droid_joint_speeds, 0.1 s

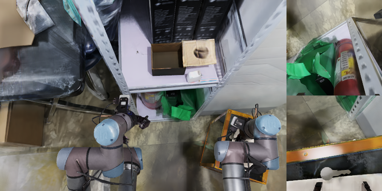R joints -62 -84 -106 -79 90 -244, 454 -221 445, 0 0 -100, 100 4 0, 57. L joints -59 -36 -114 -95 76 29, 271 239 610, 48 -1 -88, 0 100 -1, 87. Camera 138 59 1555, 22 20 -96, 52 -85 -6

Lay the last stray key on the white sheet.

[0.00, 0.00, 0.01, -0.01, 0.00, 0.00, 0.35, 0.00, 0.00, 0.00, 0.00, 0.00, 0.00, 0.00]
